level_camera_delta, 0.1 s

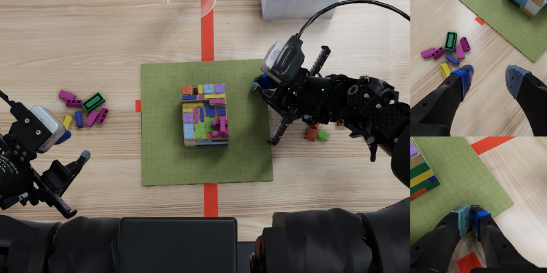R 66 836 335, -68 62 40, 51 1 86, 0. L -186 769 221, 54 66 52, 70 -1 -71, 35. Camera 849, -1 96 29, 100 1 0

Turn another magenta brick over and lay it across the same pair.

R500500500 L444511493509475494499
